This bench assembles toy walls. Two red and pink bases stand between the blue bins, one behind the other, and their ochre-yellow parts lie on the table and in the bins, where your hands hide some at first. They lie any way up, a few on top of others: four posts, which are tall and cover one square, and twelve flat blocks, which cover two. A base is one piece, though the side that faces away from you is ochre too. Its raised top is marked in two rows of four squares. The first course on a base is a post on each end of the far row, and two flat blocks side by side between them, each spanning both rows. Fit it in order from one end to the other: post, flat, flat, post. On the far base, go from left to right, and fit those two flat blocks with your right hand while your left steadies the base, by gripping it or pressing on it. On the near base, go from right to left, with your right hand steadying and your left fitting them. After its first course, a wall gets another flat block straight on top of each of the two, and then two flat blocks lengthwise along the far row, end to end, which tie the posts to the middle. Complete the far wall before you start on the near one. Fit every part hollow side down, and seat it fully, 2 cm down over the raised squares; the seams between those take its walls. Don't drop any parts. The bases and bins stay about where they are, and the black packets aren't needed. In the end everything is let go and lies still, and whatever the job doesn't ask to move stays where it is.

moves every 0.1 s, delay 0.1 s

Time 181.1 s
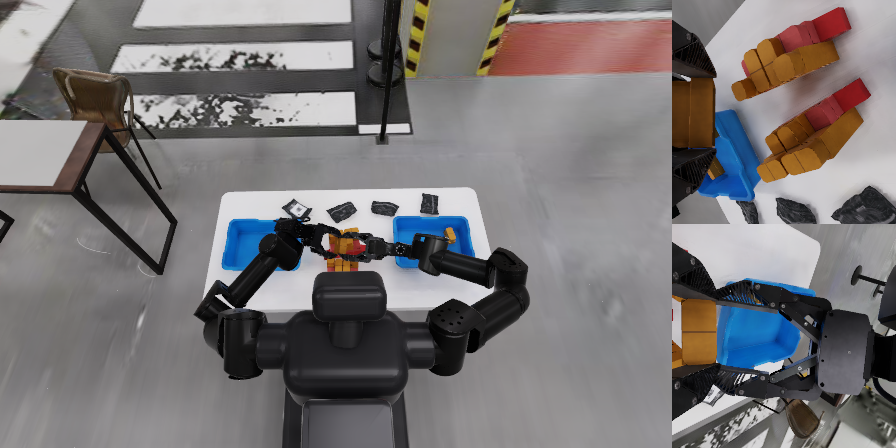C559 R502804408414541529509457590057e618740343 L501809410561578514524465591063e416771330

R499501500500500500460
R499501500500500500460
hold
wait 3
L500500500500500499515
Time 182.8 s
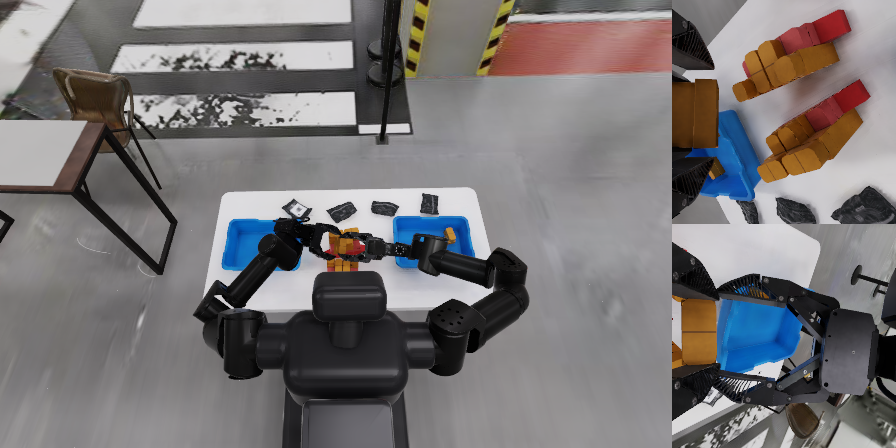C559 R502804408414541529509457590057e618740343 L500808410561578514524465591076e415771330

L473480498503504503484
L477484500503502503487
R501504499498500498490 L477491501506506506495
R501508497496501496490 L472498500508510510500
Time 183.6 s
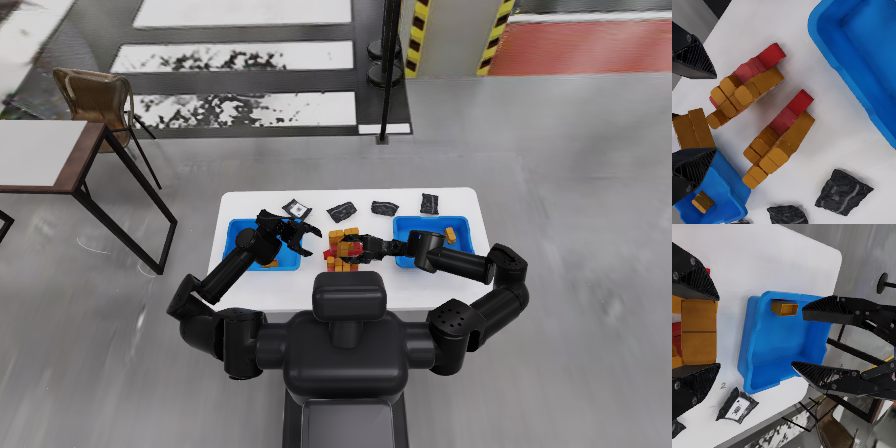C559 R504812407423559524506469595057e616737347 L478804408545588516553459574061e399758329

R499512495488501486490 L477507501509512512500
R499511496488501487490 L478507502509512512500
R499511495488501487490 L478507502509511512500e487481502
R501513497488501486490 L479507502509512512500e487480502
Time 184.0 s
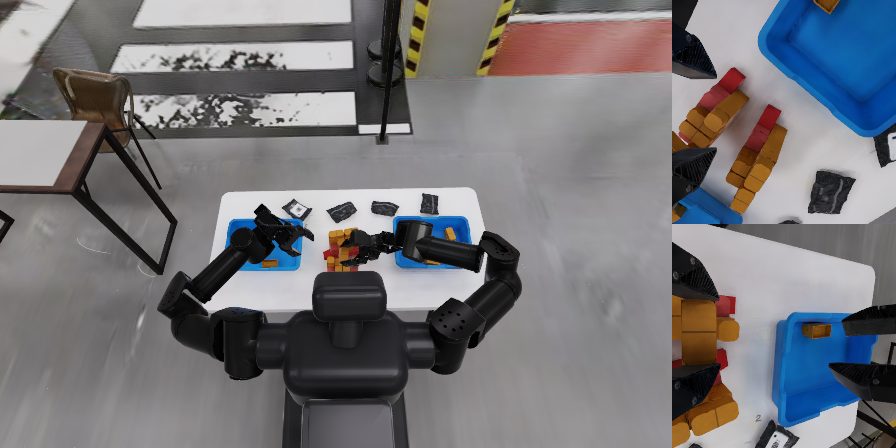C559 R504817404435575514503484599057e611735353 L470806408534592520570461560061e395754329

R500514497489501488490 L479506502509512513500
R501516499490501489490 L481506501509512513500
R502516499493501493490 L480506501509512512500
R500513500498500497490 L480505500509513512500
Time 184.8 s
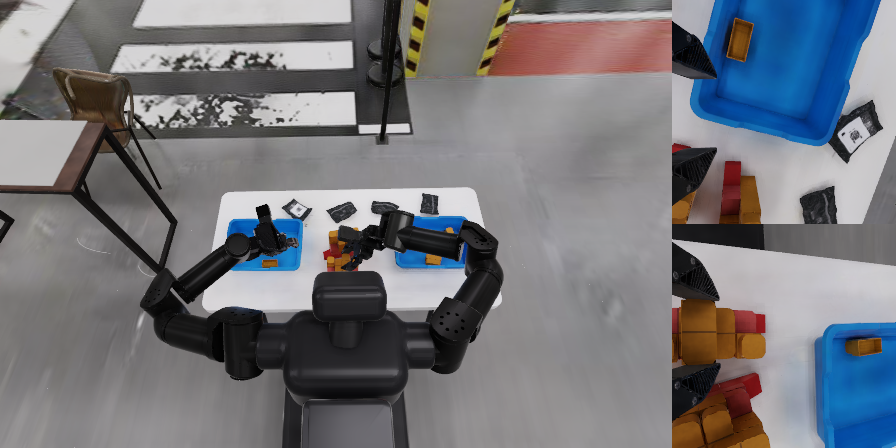C559 R505826403450587501503500600057e600735361 L451812410508592538596482523061e388744326

L487505498505508507500
L490506497503506505500
L488505500504506505500
L486506499503505505500
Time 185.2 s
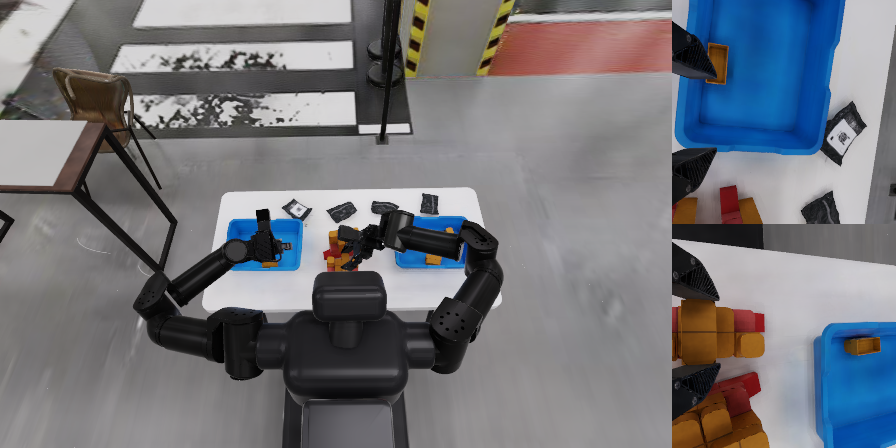C559 R505826403450587502503500600057e600735361 L444814410503589545599491510061e385741323

L490504498502504504500
L494503498502503503500
L495503499502503502500
L496503499
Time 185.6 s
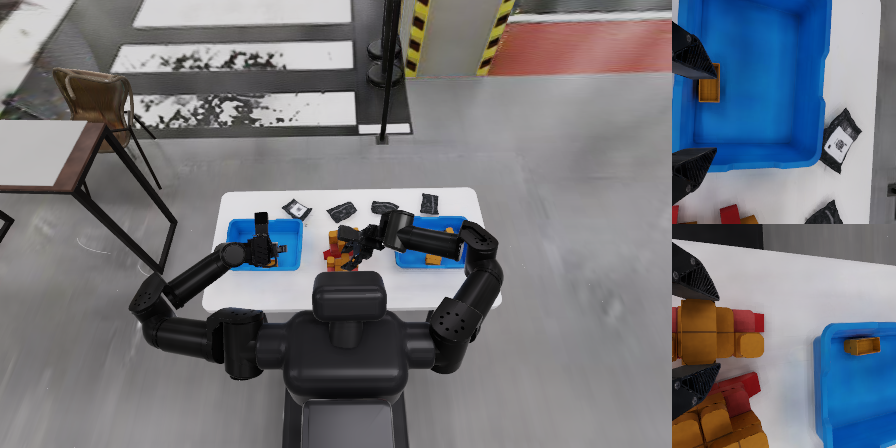C559 R505826403450587502503500600057e600735361 L439816410500587549600497504061e384739321

L494503499501502502500
L494503499501502502500
L494503498501502502500
L497502499
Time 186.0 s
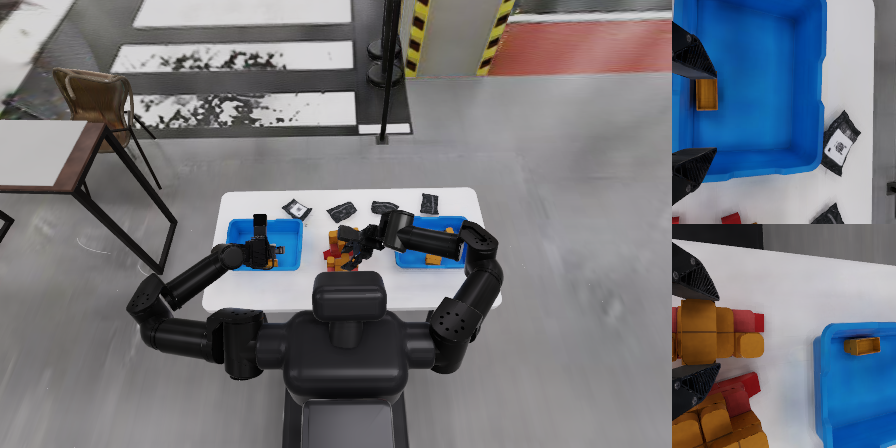C559 R505826403450587502503500600057e600735361 L437816410499587550600500502061e383738320

hold
L502501499
L502500500
L502500500
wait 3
R501502499500500496490
R503504499499500493490
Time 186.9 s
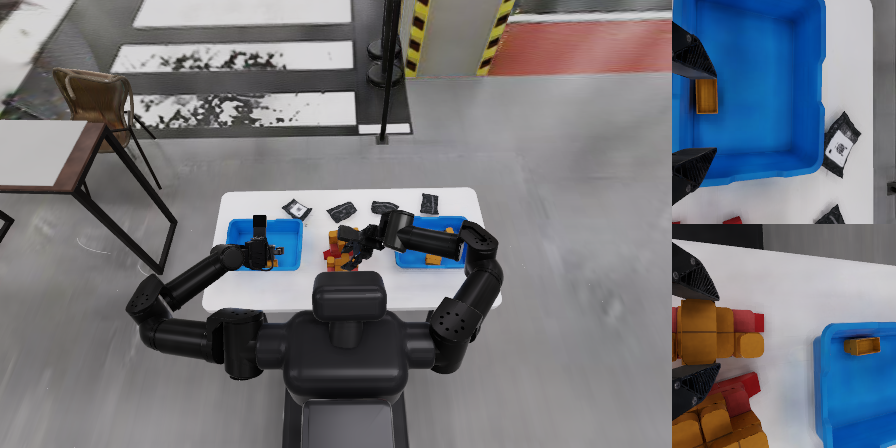C559 R506827403452588501503500600057e599735362 L436817410499587550600500502061e383738319

R501502499500499492490
R504503499500500491490
R502505500500500495490
R500506500
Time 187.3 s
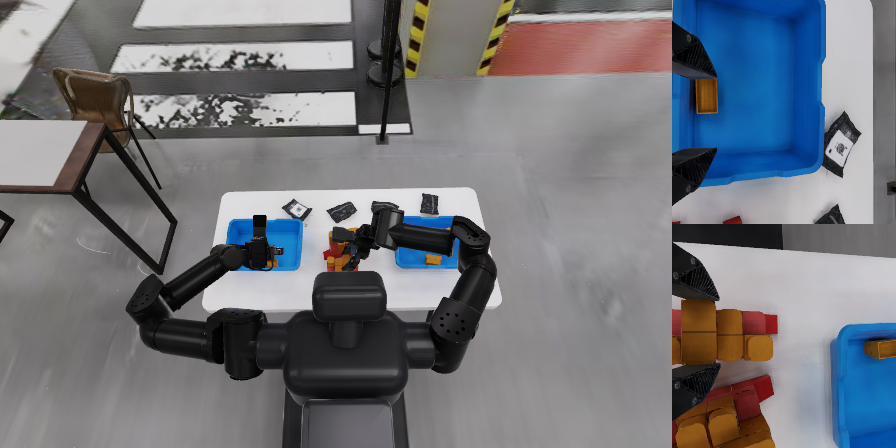C559 R506828402461592501502500600057e595734364 L436817410499587550600500502061e383738319

R502507501
R501506499
R500505500
R500505500
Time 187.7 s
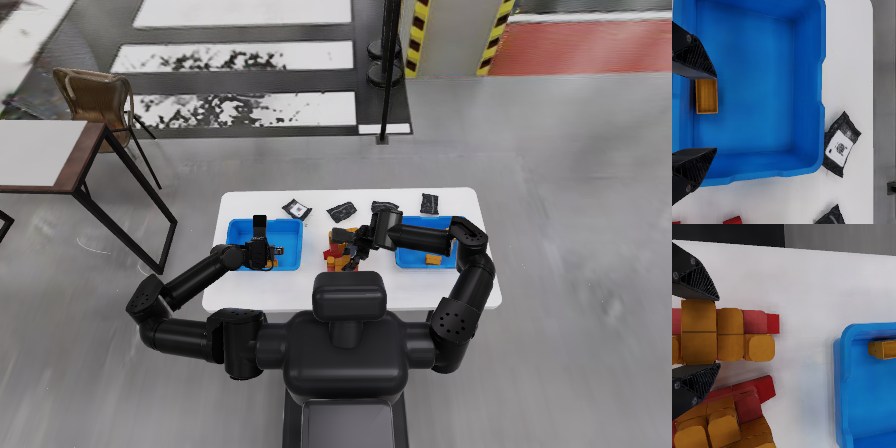C559 R506830402461592501502500600057e594735364 L436817410499587550600500502061e383738319

R500505500
R501505500500500501490
R501504500500500505490
R503505501500500507490
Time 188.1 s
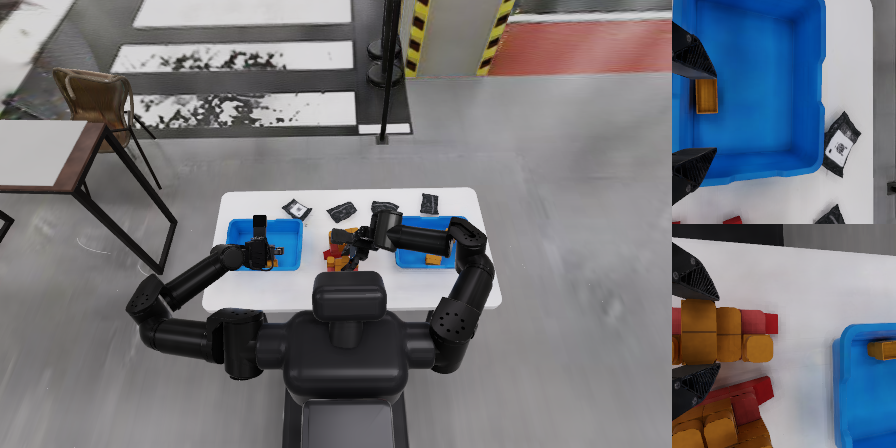C559 R505831402459591501502500600057e595736364 L436817410499587550600500502061e383738319

R506506500500500507490
R504505499500500507490
R504507499499501504490
R503508500
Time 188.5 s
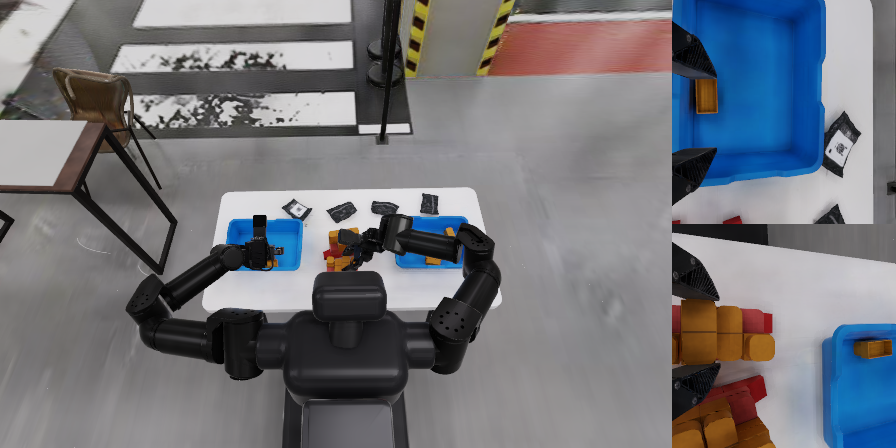C559 R506832403450587501502500600057e599738360 L436817410499587550600500502061e383738319

R502508500
R503508499
R503507498
R502505499
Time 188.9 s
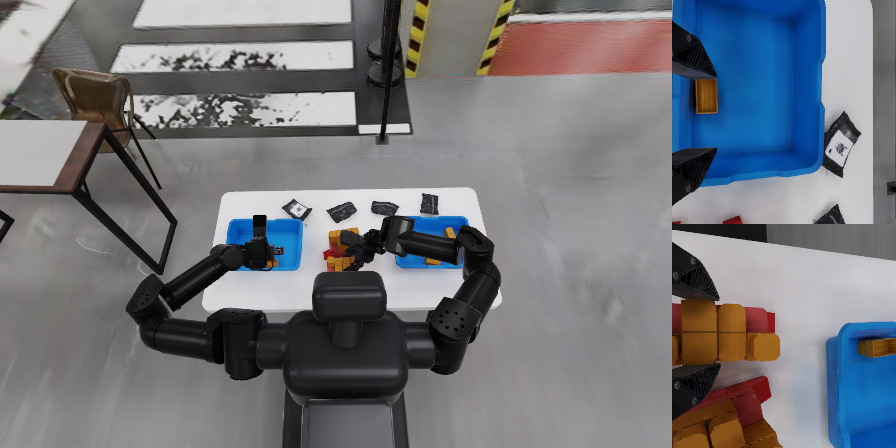C559 R507835403450586501502500600057e599739360 L436817410499587550600500502061e383738319

R502503499
R502503499
R502503499
R502503499
R502503499
R502503499
R502503499
R501501499500500500514 L498507500498500500520
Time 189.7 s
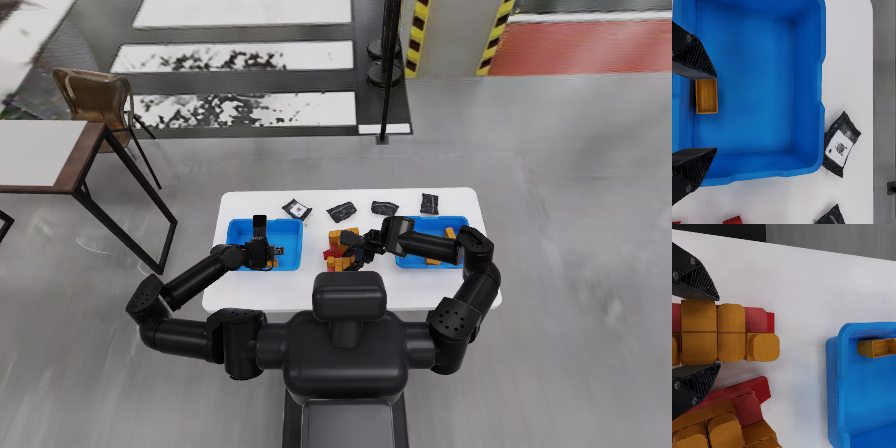C559 R507835403449586501502500600057e599739360 L436817410499587550600500502061e383739320

R500500500500500500514 L495514500496500500520
R500500500500500500512 L490526501490499500516
R500499501500500500505 L487533501485498500506
L485534503483497500500
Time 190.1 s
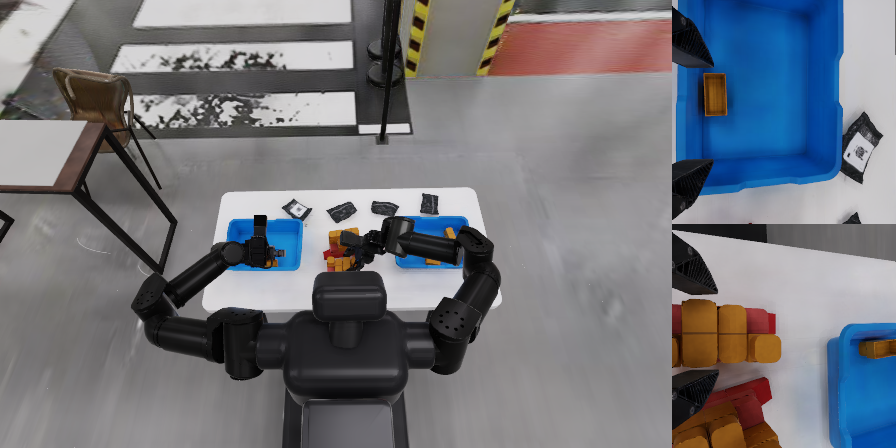C559 R507835403450586501502500600069e599739360 L435826409500593538600500501080e386742324

L484534504483497500500
L489521504490498500500
R499492500 L491516503494498500500
R499485500 L492519502493498500500
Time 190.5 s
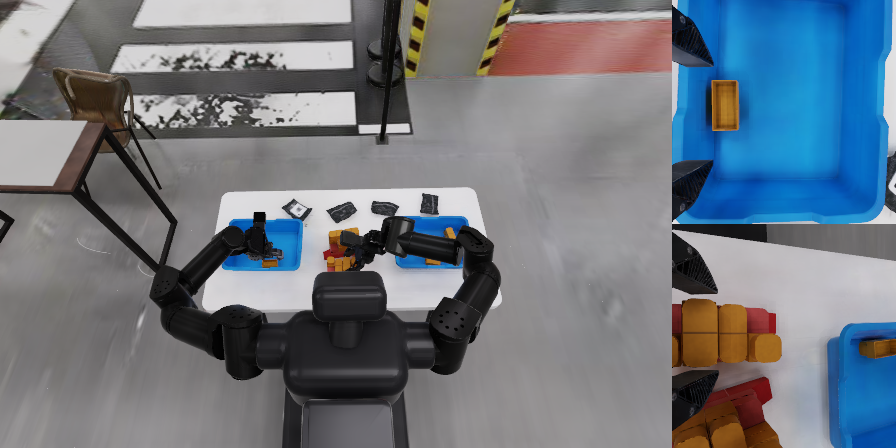C559 R507835403450587501502501600069e600739359 L431836410500598522600499503080e393746333

R500478500498502504500 L493519502495499500500
R502475501495504508500 L494514503
R503479502492507511500 L496507501
R501484501490508513500 L499503499
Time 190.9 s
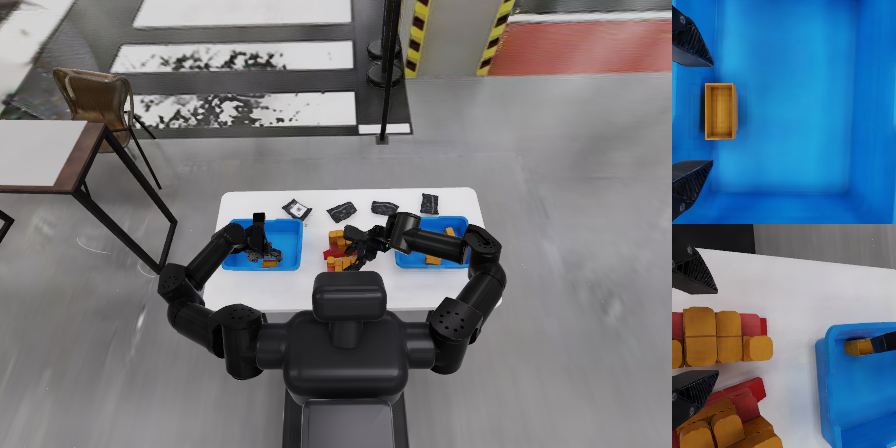C559 R507826402442581497507508599069e604738357 L429842411500598518600499504080e396747336

R503489501488509514509
R504490502488510514509
R504491502489510514507
R503492501489509514500
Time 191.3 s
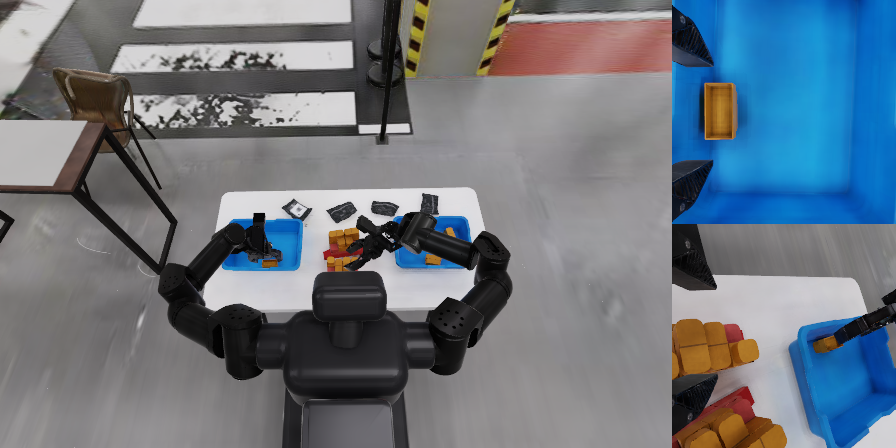C559 R507822402428569493515525596076e608740353 L429842411500598518600499504080e396747336

R503492501489509514500
R504492502489509514500
R504493502489509513500
R504493501489509513500
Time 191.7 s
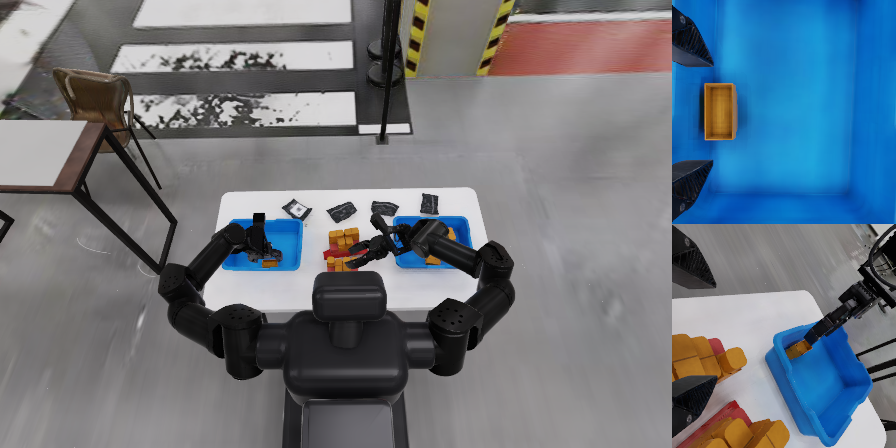C559 R508818401415552492519544588077e610744349 L429842411500598518600499504080e396747336

R503492501489509514500
R504493501488509514500e502516486
R504493501488509513500
R504492502488509514500
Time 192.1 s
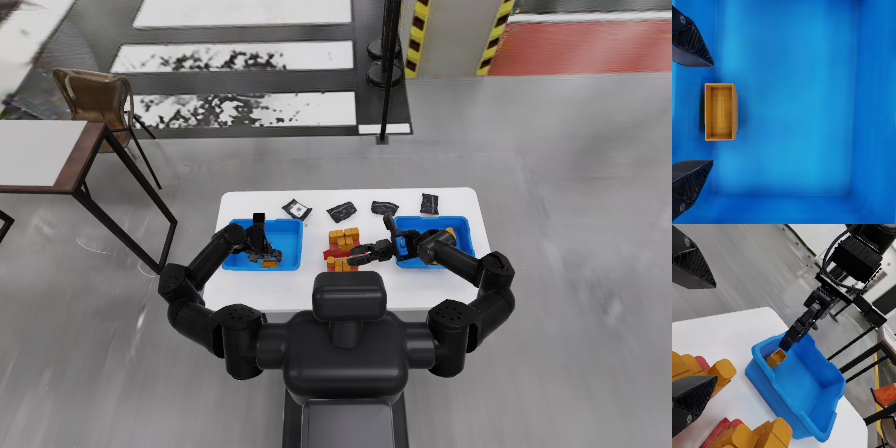C559 R508814401406533496518562576077e611749344 L429842411500598518600499504080e396747336

R504492501489509514500
R504493501489509513500
R503491500489509513500
R504491501489509513500
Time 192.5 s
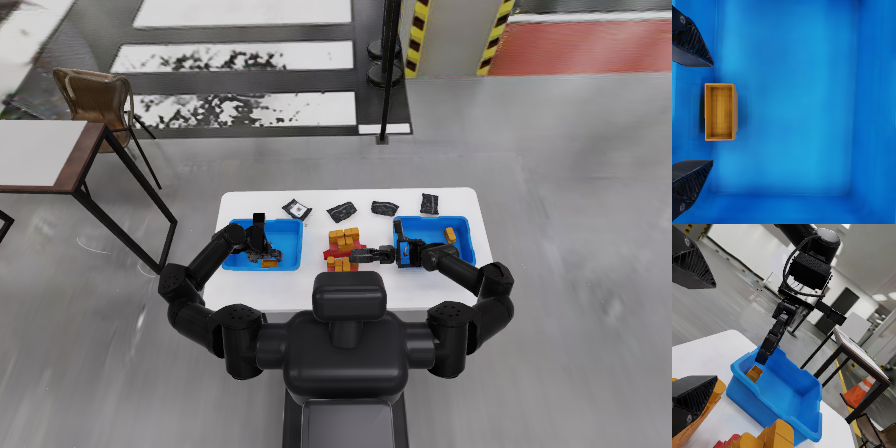C559 R509810401401513504513577562077e611754340 L429842411500598518600499504080e396747336

R504495500493505508500
R504497501495504506500
R503492503495505507500
R503494500494505508500
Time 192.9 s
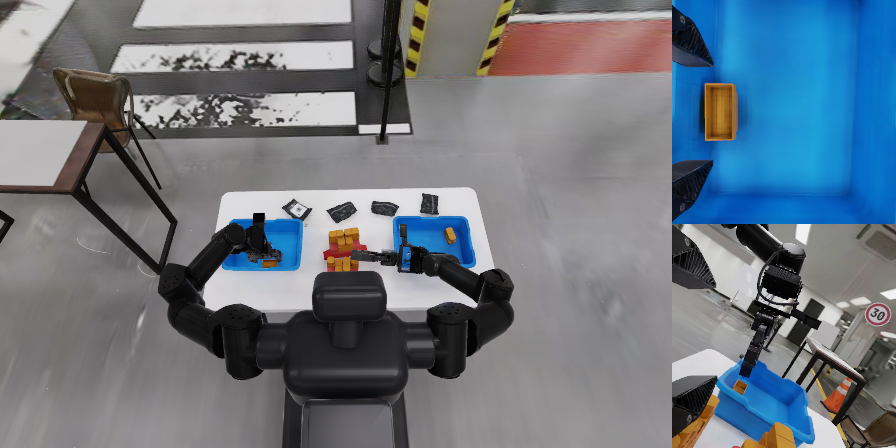C559 R510808402401502511507585553077e612756337 L429842411500598518600499504080e396747336

R502495500496504506500
R502495500496503504500
R503493501496503505500
R503496501498502503500
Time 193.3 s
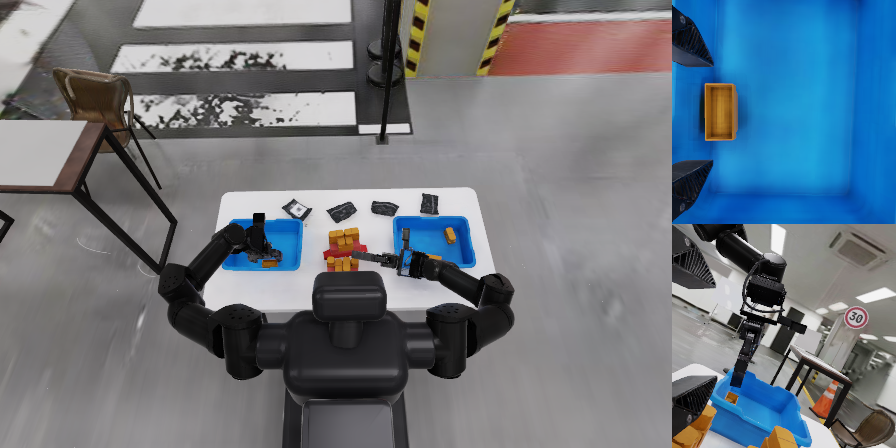C559 R511805401401494516502588547077e612758335 L429842411500598518600499504080e396747336

hold
R501499501
R501498501
R501499501
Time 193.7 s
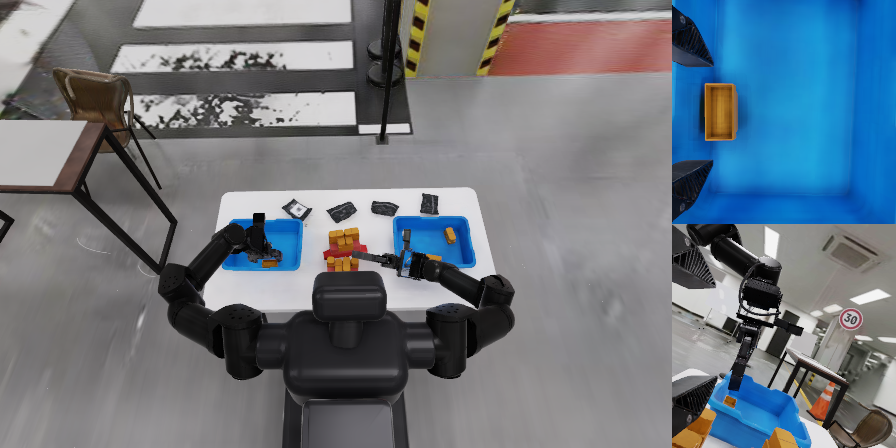C559 R511805401402493517501589545077e612758334 L429842411500598518600499504080e396747336

hold
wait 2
R495499502 L500508502
R490499502 L499516503
R477497504 L500524502
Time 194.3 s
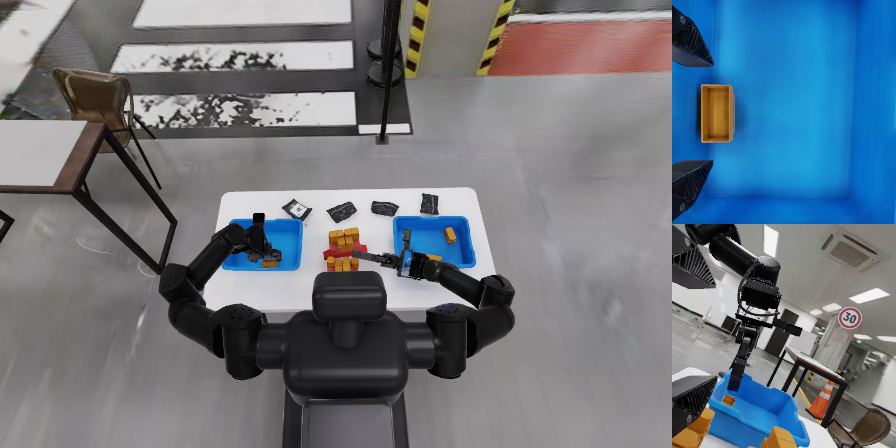C559 R510805402402493517502589545077e611759335 L429845412500598518600499504080e397748337

R467496506 L500528503
R462494507 L500523502
R464496507 L500516501
R473497505 L499508501499499501460
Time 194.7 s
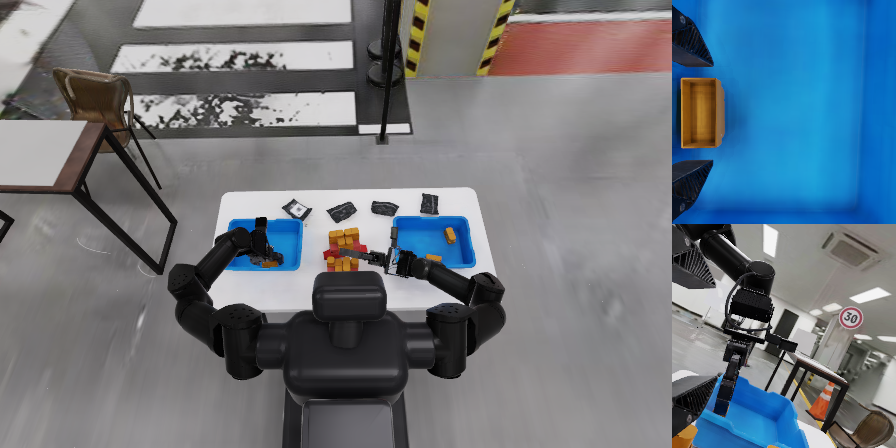C559 R496804404402493517502589545077e606761338 L428854413500598518600500504080e400751338

R482498503 L501503500499500500460
R492499502 L501500500500500500460
R497499501 L500499500500500500460
L500499500500500500460
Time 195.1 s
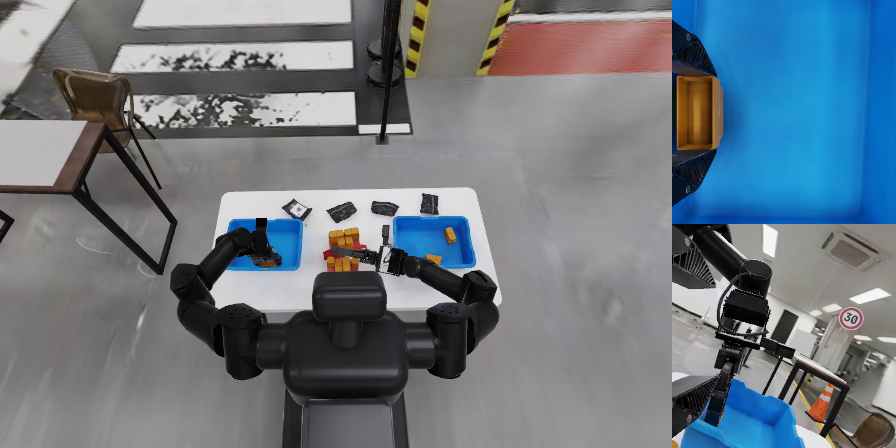C559 R492803405402493517502589546077e602763339 L429854413499598517600500505062e401752339

L501500500500500500460
L500493501
L500486501
L506474501502501496490
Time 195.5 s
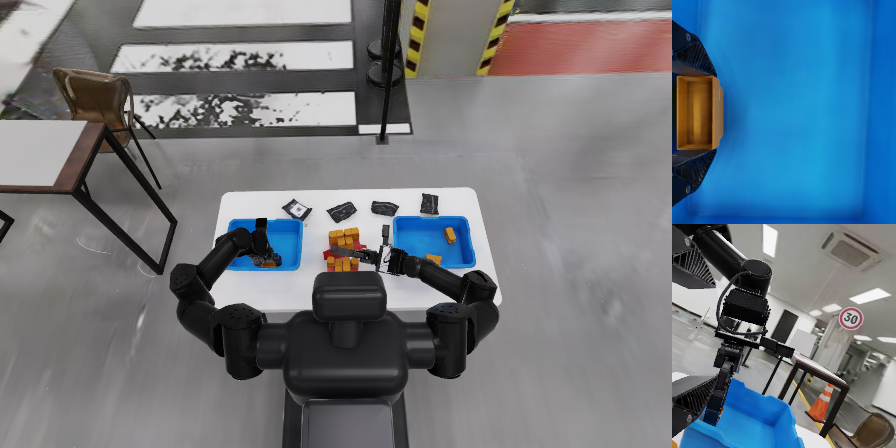C559 R492803405402493517502589546077e602763339 L428853412499599516600500505062e400751338

L513466502503502492490
L509476502502502494490
L514481500503503490490
L520478499505504485490
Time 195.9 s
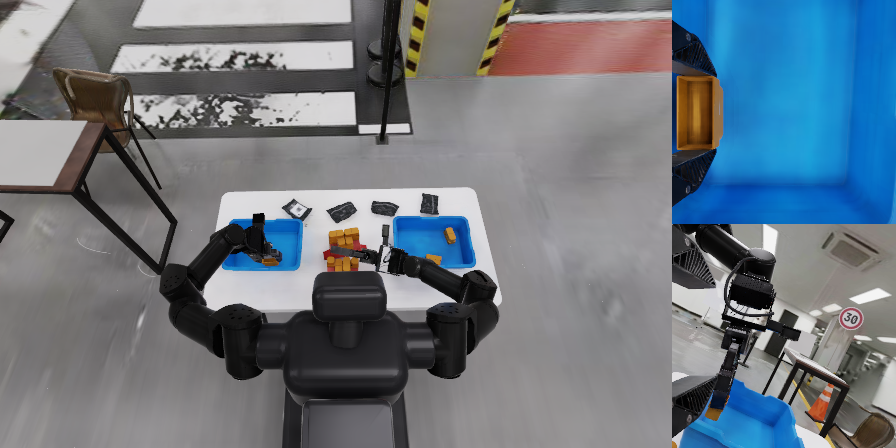C559 R492803405402493517502589546077e602762339 L434842412511597520599488501062e395747335

L519477499506503483490
L521480498506504482490
L518483497505504482490
L517484497505504482490
